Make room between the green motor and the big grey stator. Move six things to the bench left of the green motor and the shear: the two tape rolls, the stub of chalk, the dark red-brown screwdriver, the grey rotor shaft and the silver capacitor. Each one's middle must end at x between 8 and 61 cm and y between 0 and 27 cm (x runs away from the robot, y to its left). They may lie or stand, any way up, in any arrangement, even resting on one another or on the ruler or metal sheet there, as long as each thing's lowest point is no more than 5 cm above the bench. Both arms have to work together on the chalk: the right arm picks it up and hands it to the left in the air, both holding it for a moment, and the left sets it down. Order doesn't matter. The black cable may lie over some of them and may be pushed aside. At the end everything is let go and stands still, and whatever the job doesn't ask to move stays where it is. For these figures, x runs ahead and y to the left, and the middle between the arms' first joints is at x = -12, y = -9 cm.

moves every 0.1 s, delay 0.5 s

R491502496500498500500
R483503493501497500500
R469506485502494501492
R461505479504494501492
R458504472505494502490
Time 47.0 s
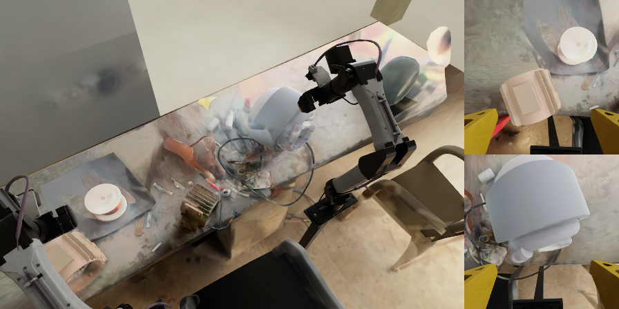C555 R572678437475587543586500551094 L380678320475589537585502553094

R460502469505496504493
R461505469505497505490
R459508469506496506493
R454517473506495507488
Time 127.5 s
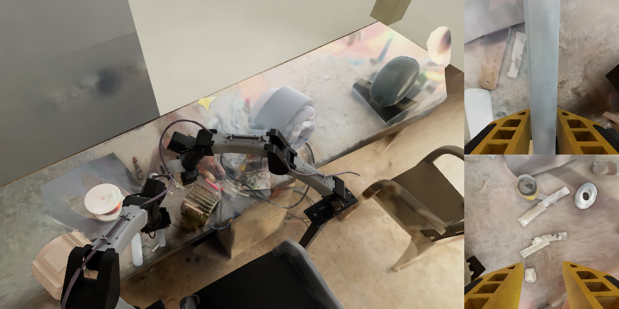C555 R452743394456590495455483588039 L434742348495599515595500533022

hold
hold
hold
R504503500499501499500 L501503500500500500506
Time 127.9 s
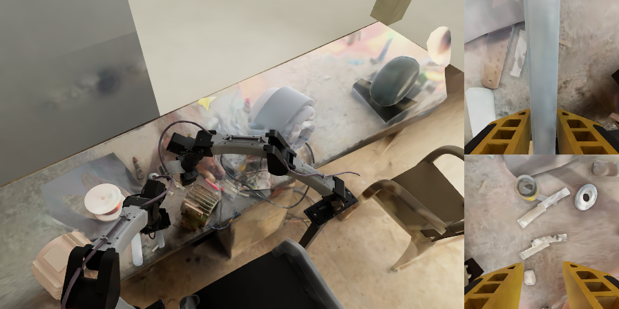C555 R452742394456589495455482587039 L434742348494599515594501533022

R507508499499501497500 L500505500
R514515499498502493500 L500510499
R518522499497503491500 L500513499
R516520499497503492500 L500511498
R516522501497504491500 L500510498
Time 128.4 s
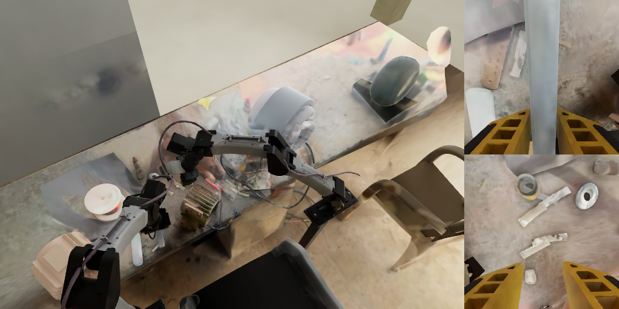C555 R452742394456590495455483587039 L434742348494599515594500533022

R514521503497504491500 L500510499
R512521504497504492500 L501509500
R508520504497504494500 L500510498
R506515503498504496500 L500509498
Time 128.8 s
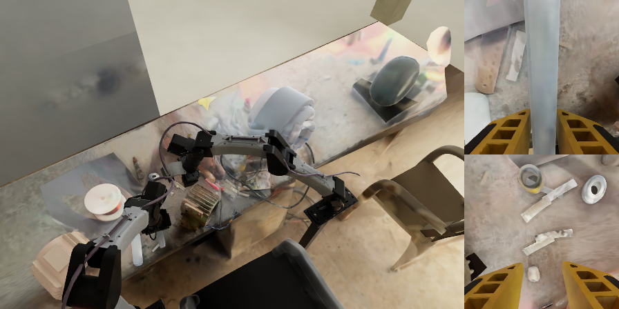C555 R454744394459591494454485588039 L434746349494599516595500533022

R505511504498504497500 L500509498
R505510504498503497500 L500507498
R505511505498503496500 L500507498
R506513505498503496500 L501507498
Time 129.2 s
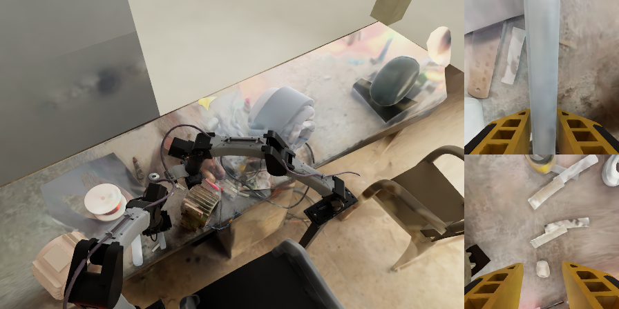C555 R458749393467594493454490588039 L434749349494599516595500533022

R504511506498503497500 L500507498
R503508506498503498500 L500506498
R503508505498503498500 L501503498
R502507505498503498500
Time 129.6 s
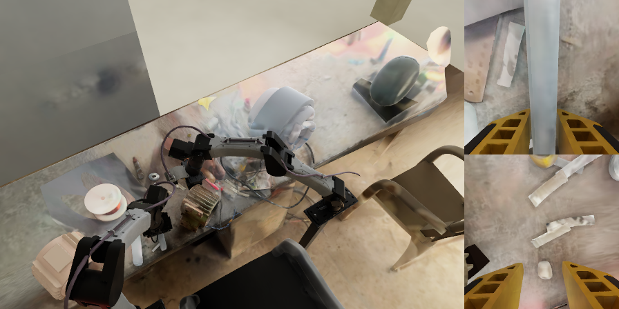C555 R459750393468595493454492589039 L434752349494599515595500533022

R502507505498503499500
R502507505498503499500
R503506505498503499495 L501500499500500500514
R503506502498502499495 L500500499500500500513
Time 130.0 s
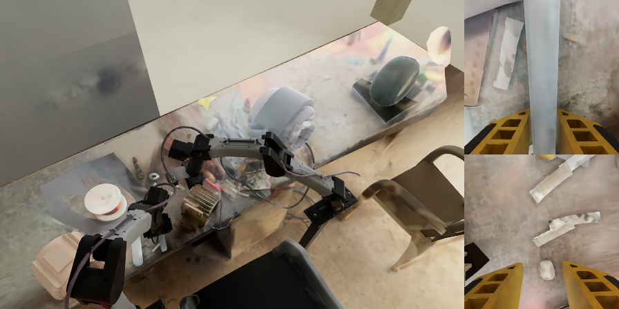C555 R459751393470595493454493589039 L434754348494599515595501533022

R503506500499501499492 L500500499499500500507
R503505497499500498492
R502502497499500499492
R500500498499499500492
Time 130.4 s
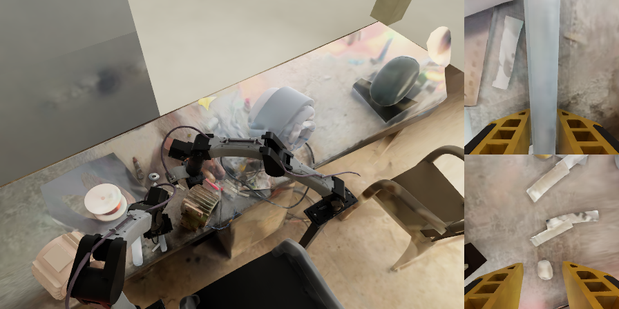C555 R459751394470595493456493589038 L434754348494599515595501533024

R500500498500499500492
R500500499500499500492
R500500499500500500492
R500500499500500500493
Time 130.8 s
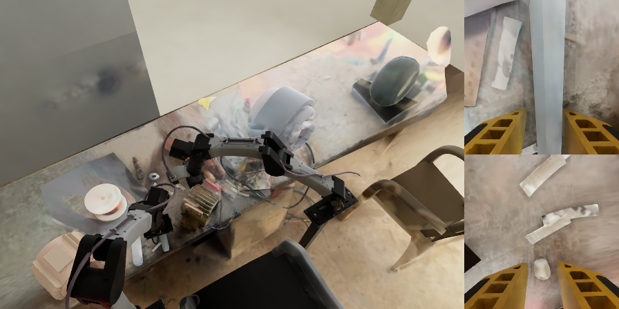C555 R460753395471595493457494590027 L434754348494599515595500532034

R500500499500500500494
R500500499500499500495
R500500499500500500495
R500500499500500500506
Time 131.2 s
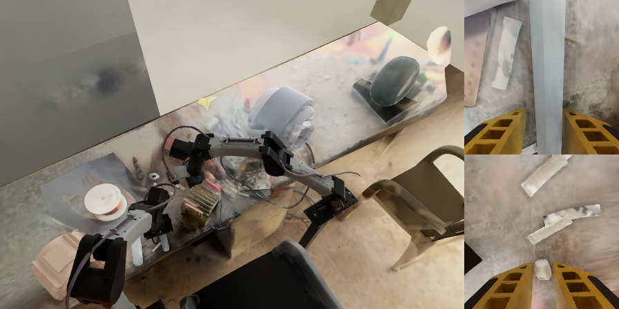C555 R460753395471595492457495590016 L434754348494599515595501532034

hold
hold
hold
R497495499501499502500 L500494502
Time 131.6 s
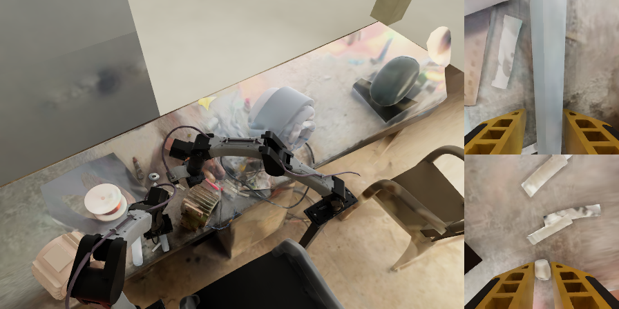C555 R460753395471595492457495590015 L434754348494599515595501532034

R494489498502498505500 L500488503
R489477497503497510500 L501474506503501499500
R486466495504496513500 L501463508505501498500
R486453493493503515500 L503451516516506493500
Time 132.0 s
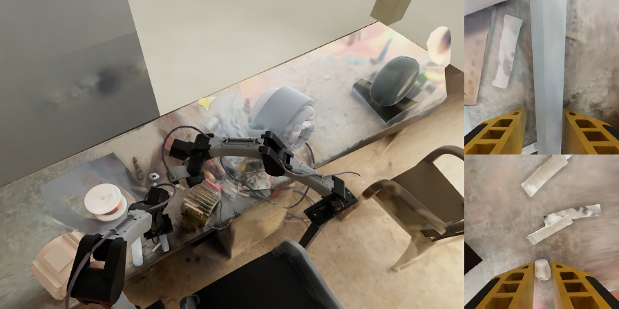C555 R460753395471595492457495590015 L434754348494599515595501532034

R485440490483509517500 L505443525526511488500
R486431490471515516500 L507441526532517486500
R489428492464520514500 L507446517532521488500
R493428498458522511500 L510454509530523491500
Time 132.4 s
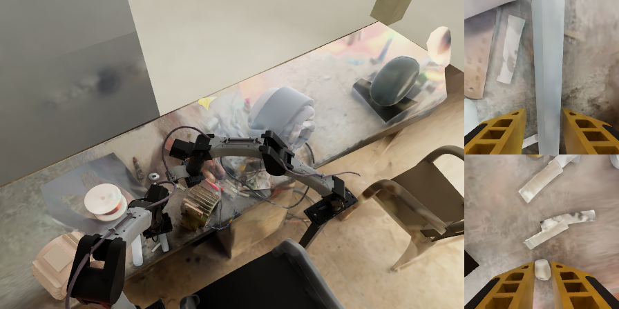C555 R458753395467594493458492590015 L434751348494599512595502532034

R496428500455522508500 L511456507530524494500
R498426497454521507500 L515458509532525496504
R498425495453520506500 L517459511533524498500
R500425494453521506500 L521464512532524500500
